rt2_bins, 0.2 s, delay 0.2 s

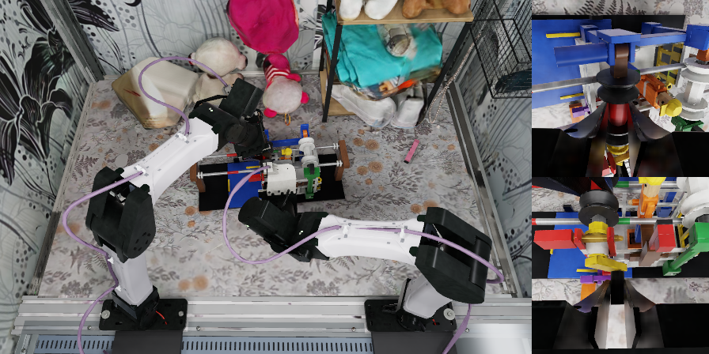R 255 -7 135, 91 8 -41, 9 -100 1, 14. L 359 24 155, 41 -33 -85, 7 -92 39, 19. Camera -157 -10 963, 49 3 -87, 1 -100 -3

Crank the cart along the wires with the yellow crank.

0 128 128 128 128 128 128 234 128 128 128 128 128 128 255
